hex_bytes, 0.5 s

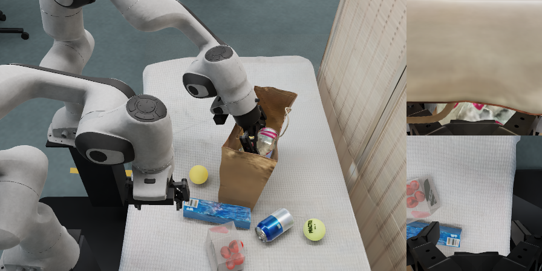R -106 818 490, -2 100 -1, -100 -2 1, 85. L 171 895 742, 41 90 -15, 36 0 93, 85. Camera 1108, 0 75 66, 100 0 0

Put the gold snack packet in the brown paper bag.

80080080080080080000076D80160880880F7FD011
